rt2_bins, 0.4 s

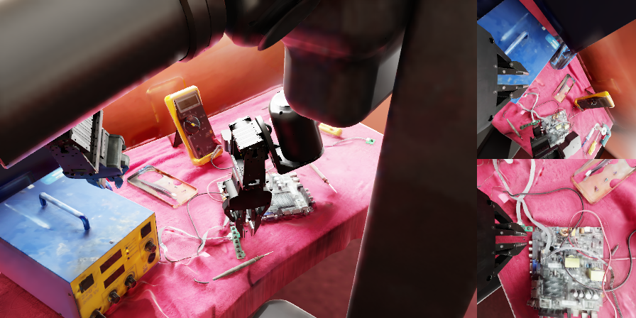R 180 -31 16, 0 0 -100, -62 -78 0, 13. L 318 169 200, 32 -39 -86, -76 -65 1, 20. Camera -231 518 677, 50 -64 -58, -79 -62 0

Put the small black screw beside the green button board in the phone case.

0 127 126 128 128 128 128 223 128 128 128 128 128 128 207
